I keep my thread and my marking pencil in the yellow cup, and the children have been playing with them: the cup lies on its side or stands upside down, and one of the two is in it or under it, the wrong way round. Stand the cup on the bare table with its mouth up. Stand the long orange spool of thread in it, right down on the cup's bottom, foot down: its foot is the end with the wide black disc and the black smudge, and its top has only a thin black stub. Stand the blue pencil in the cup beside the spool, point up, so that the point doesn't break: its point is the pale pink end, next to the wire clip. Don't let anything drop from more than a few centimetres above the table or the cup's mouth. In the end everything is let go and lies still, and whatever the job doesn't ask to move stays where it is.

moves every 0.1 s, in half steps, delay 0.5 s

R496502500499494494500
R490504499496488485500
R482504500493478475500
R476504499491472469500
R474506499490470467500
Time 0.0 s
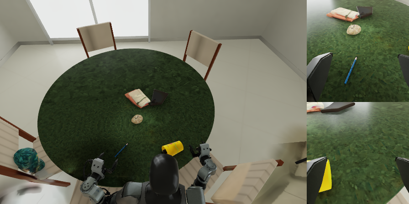C551 R569723348478531593597502522082e562735279 L443703317535527590593498464081e442723260

R474508497490470467500
R474508497490472467500
R472508497490472467500
R474506499490472467500
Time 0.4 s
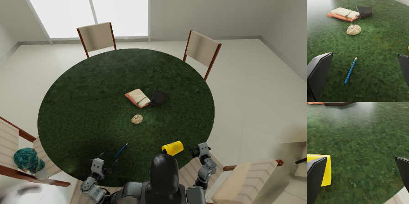C551 R566724348472538588593489535082e567733279 L443703317535527590593498464081e442723260

R476504499492474467500
R478504500492474467500
R478504500492474465500e540456521
R480504500492474465500e540450523
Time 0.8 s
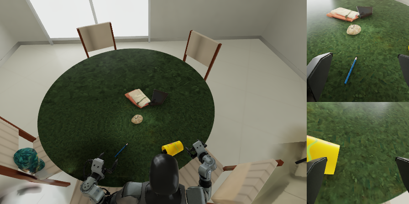C551 R561725347464549579582476552082e573730280 L443703317535527590593498464081e442723260

R474506499489472469500
R474506499489474469500
R478506500492474467500
R480506500492474467500
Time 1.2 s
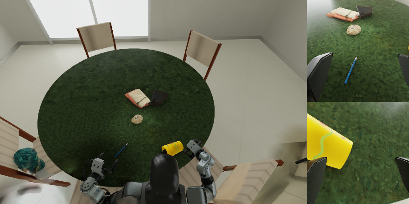C551 R556726346463561570565463567082e579724283 L443703317535527590593498464081e442723260

R482506502492474467500
R486502502492476467500e510440535
R490504503492476467500e508438535
R488508501490476467500
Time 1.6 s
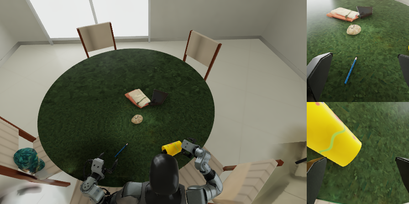C551 R549728345464574556539457581082e584714289 L443703317535527590593498464081e442723260

R486510502491474469500
R489506505492474467500
R495504508494476467500e486452531
R501496512498486478500e494458521
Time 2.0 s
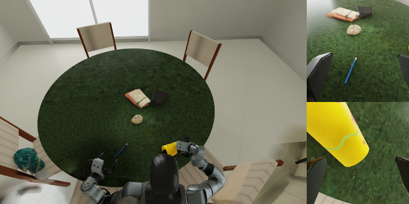C551 R546729345471583547518456588082e585707295 L443703317536527590593498464081e442723260

R499502506496484479500
R497504508495480475500
R497500512495476469500
R498500516498474468500e477460526
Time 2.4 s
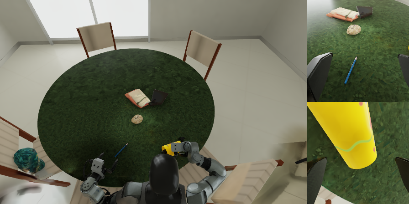C551 R543731344481591537493461592082e584699301 L443703317536527590593498464081e442723260

R502498516499480474500e482460518
R503498512498484480500
R503500508499494490500
R499492512
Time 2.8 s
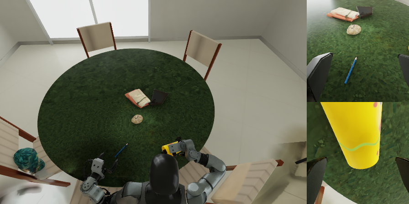C551 R541733343490595529474470592082e581693305 L443703317536527590593498464081e442723260

R498484514506500503500
R498482516508500503500
R496482516508502503500
R496480516508502503500
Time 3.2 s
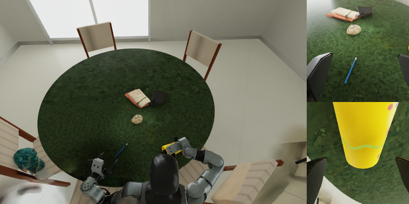C551 R542735343501597524459478589082e579689308 L443703317536527590593498464081e442723260

R498484514508502503500
R499488510506502503500
R499494506
R502496504
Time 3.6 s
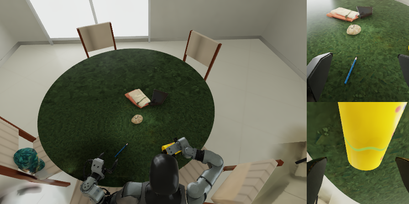C551 R542735343502597524458479588082e578689308 L443703317536527590593498464081e442723260

hold
hold
hold
hold
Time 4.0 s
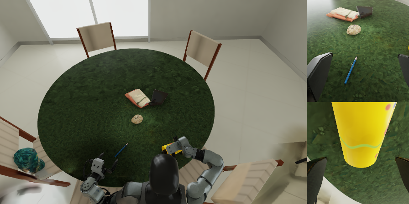C551 R542733345500597526459476588082e578688308 L443703317536527590593498464081e442723260

hold
hold
hold
R499516506
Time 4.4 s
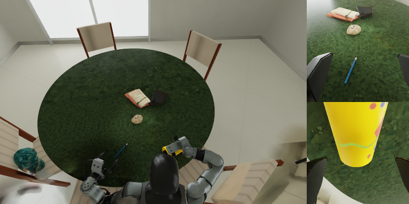C551 R542733345501596527460476588082e578688308 L443703317536527590593498464081e442723260

R499534510
R501550512
R501554510500498498500
R501542508
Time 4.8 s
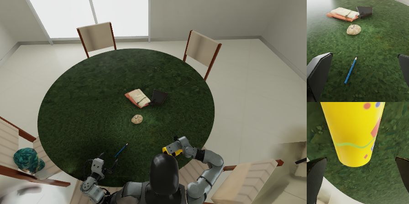C551 R542733345501596527460476588082e578689308 L443703317536527590593498464081e442723260

R499536506e496504504
R498532504e493502505
R498532498
R496530496
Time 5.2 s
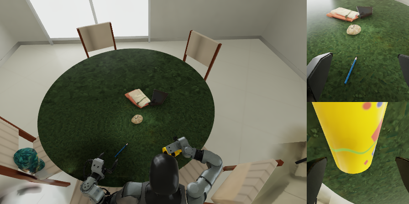C551 R542740348500596528461474588082e577691308 L443703317536527590593498464081e442723260

R496524496
R496522496
R498522496
R498524498
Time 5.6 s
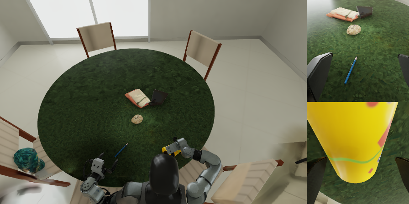C551 R542744349501595530460473588082e577693309 L443703317536527590593498464081e442723260

R496520498
R496512496498498500460
R496508496498498500460
R496506496498498500460
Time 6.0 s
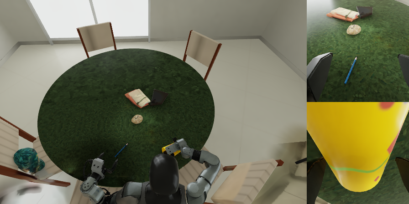C551 R542747350501596529461473588082e576694309 L443703317536527590593498464081e442723260

R496506496498498500460
R497506494498498500460
R497506494
R499506494
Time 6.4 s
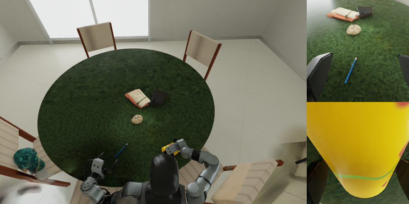C551 R543749350501596529461474588074e576695309 L443703317536527590593498464081e442723260

R499504494
R499504494
R500504496
R500504496
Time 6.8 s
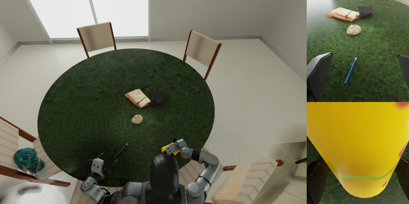C551 R542749350501596529460473588074e576695309 L443703317536527590593498464081e442723260

R500504496
R500504496
R500504498
R500504498
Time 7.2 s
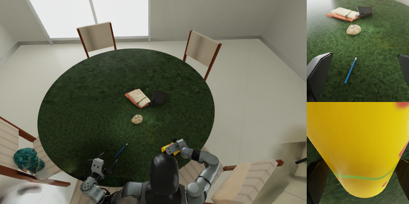C551 R542749350501595530460473588074e575695310 L443703317536527590593498464081e442723260

R500504498
R500504496
R500504496
R500502496
R498494496501500492490
R494486495506500485490
R492472495511500473490
R492460499520502468490
R495454506524502464490
R499454508526504465490
R509458513526504465490
R516460516526504465490e438448517
R539470529521504476490e477454504
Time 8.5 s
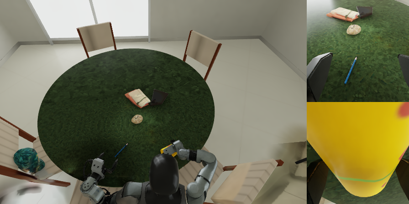C551 R540747347513594531455478586074e570693313 L443703317536527590593498464081e442723260

R563480533512506485490
R580494537505506494490
R568492540
R545492531
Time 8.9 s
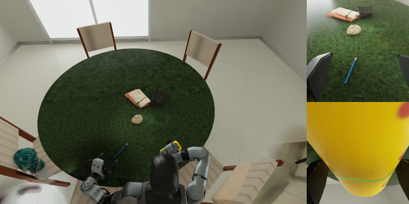C551 R539741348532584543448477582074e563688317 L443703317536527590593498464081e442723260

R533490528
R531488528506500503490
R535488528506502503490
R525488525506502503490
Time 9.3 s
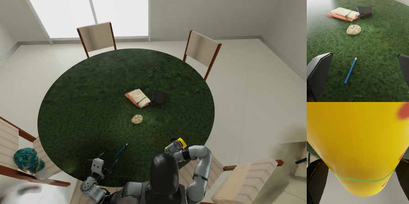C551 R551740352539580545448479583074e565684316 L443703317536527590593498464081e442723260

R522486523506502503490
R520486520506502501490
R518486520506502501490
R516486520506502501490
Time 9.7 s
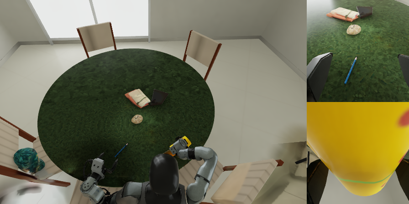C551 R557740355539581545448479583074e570683313 L443703317536527590593498464081e442723260

R518486518506502503490
R518488518506502503490
R512488515506502503490
R507486513506502501490
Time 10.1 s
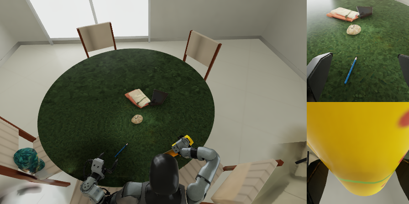C551 R560740357538581545447479582074e573683312 L443703317536527590593498464081e442723260

R505486511506504501490
R505486509506504501490
R505486509506504501490
R505486511506504501490
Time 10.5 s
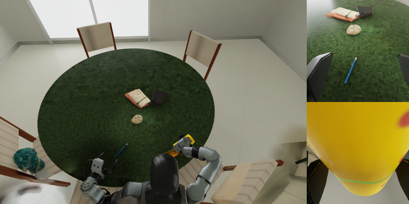C551 R562741359538581545447479582074e574683311 L443703317536527590593498464081e442723260

R503488508506502503490
R503490508
R497492506
R498496502
hold
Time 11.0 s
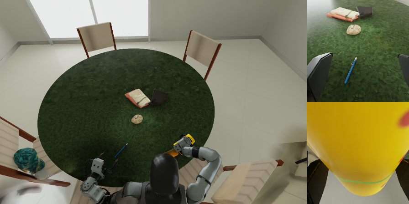C551 R563740359538580545448478582074e574683311 L443703317536527590593498464081e442723260

hold
hold
hold
R498476500498502504490
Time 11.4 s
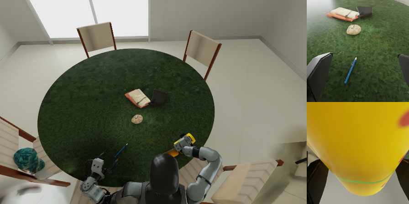C551 R563739360538580547448476582074e574682310 L443703317536527590593498464081e442723260

R496450502497504510490
R488432499493508523490
R480432498490510535490
R470436499487510543490
R464438500487510545490
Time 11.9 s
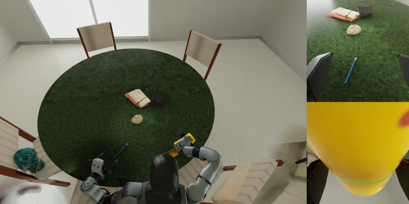C551 R563738360537580547449476582074e575681310 L443703317536527590593498464081e442723260

R458446501487512547490
R453450503487512547490
R451458505489514547490
R445462504489512547490
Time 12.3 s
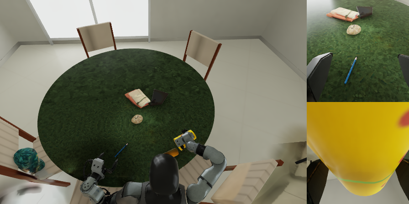C551 R561725360526587542459470586074e577676307 L443703317536527590593498464081e442723260

R441470503489512547490
R439474505489512547490
R437482507489514545490
R439490507487514547490
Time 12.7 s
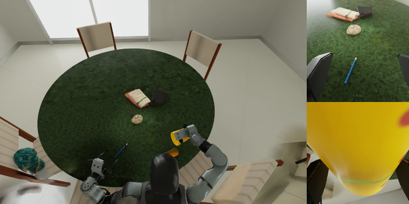C551 R554716361504594535474467591074e576673306 L443703317536527590593498464081e442723260

R439500507489514547490
R439504507489514547490
R435510507489514547490
R435512507489514547490
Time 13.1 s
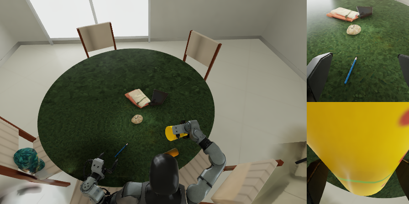C551 R544711362481594530489468594074e574674308 L443703317536527590593498464081e442723260

R437520507489514547490
R439524507489514547490
R441528505491514547490
R443530506491512547490
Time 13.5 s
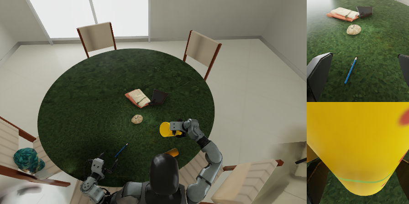C551 R533713364459587526506474596074e572678310 L443703317536527590593498464081e442723260

R445536506493512547490
R445538506492510549490
R453544507492512549490
R457546507495512548490
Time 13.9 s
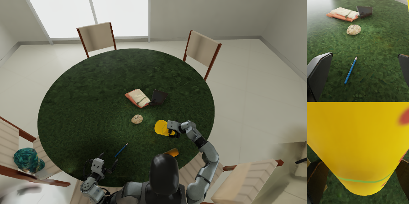C551 R524719365440576526521484596074e572686312 L443703317536527590593498464081e442723260

R471524507498508532490
R479518506499506528490
R483522504499504528490
R482532500497504528490
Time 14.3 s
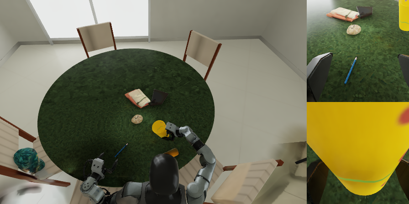C551 R516729366424559527532498595074e571696312 L443703317536527590593498464081e442723260

R488520503499504524490
R488514501500502516490
R490512499501500512490
R490512497501498508490
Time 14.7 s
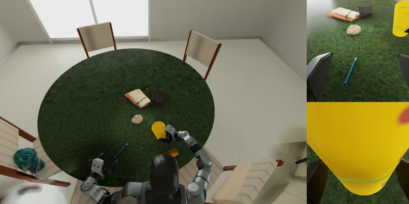C551 R513737367417546530537507593074e569705311 L443703317536527590593498464081e442723260

R492512497501498506490
R492512495
R492512495500498504490
R491512495
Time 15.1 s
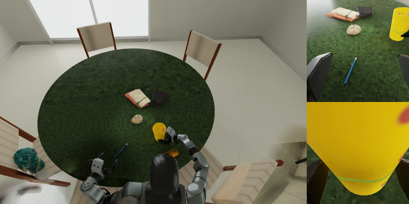C551 R512742367414539533540512591074e567710310 L443703317536527590593498464081e442723260

R491506493
R493502493
R493498493
R492496495
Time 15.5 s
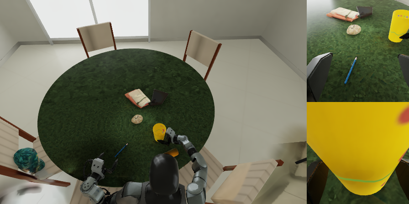C551 R512744368413537533540512591074e565712310 L443703317536527590593498464081e442723260

R493496493
R491496493
R491496495
R496500498
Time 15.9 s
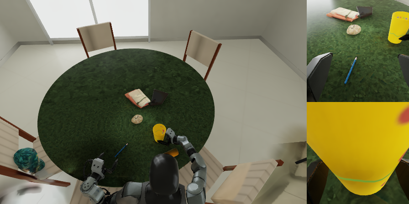C551 R511745368413537534541513590074e564713310 L443703317536527590593498464081e442723260

hold
hold
hold
R500510498502500504490
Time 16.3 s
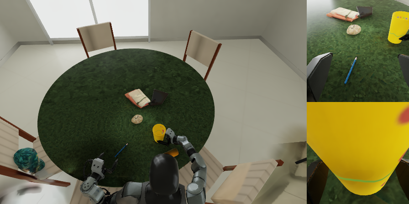C551 R511745367413536533539513591074e564713310 L443703317536527590593498464081e442723260

R500518498503500506490
R504518500
R506514505
R504514504
R504518502
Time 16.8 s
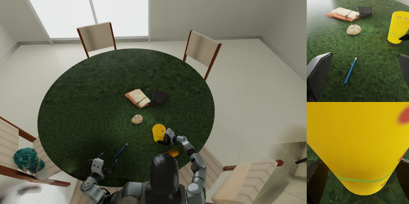C551 R510745367412535532539513591074e564713309 L443703317536527590593498464081e442723260

R504510502
R504508502
R502510502
R504510502
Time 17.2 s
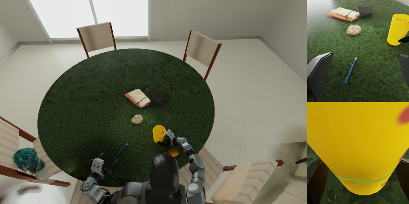C551 R510749367411533532538513591074e562715309 L443703317536527590593498464081e442723260

R504506502
R504506500
R502506500
R502506500
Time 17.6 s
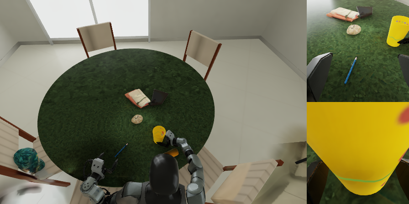C551 R510750367411532533538513591074e560716309 L443703317536527590593498464081e442723260

R502506500
R502506500
R502506500
R502504498
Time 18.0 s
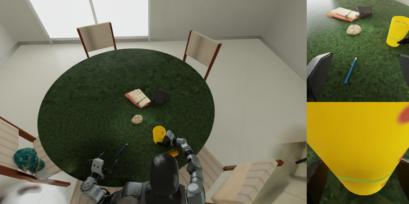C551 R510750367411531533538512592073e559716310 L443703317536527590593498464081e442723260

R502504498
R500504498
R502504498
R502504498
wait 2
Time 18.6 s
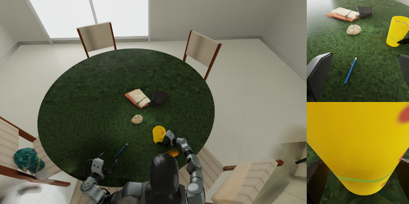C551 R510750367411532533538512592073e559716310 L443703317536527590593498464081e442723260

hold
R502502498498500500514
R502502500498500500509
R500502500500500500508
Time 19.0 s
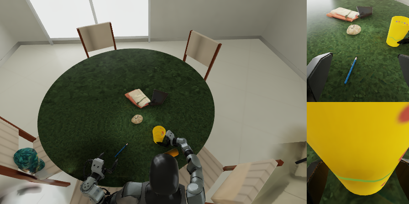C551 R510750367411532533538512592073e559716310 L443703317536527590593498464081e442723260

R497490506
R492486503506498503500
R494490503
R496490502
R512484499
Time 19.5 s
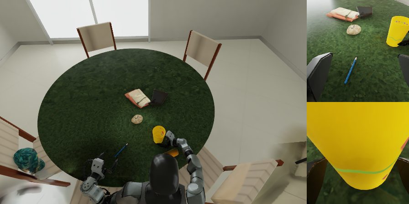C551 R512753367412535533540514591081e559716309 L443703317536527590593498464081e442723260

R523476493
R538464484
R541454478
R543444477497500506500
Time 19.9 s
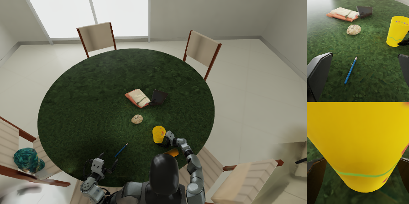C551 R511751367411533533538513591081e561716309 L443703317536527590593498464081e442723260

R541444476497498506500
R545442479497500506500
R547442479499500506500
R528460485499500506500
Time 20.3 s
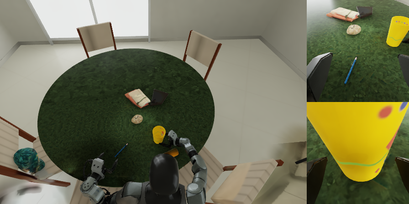C551 R518746365412535533538511592081e568714307 L443703317536527590593498464081e442723260

R509478493499500506500
R500490500
R504494500
R506496503
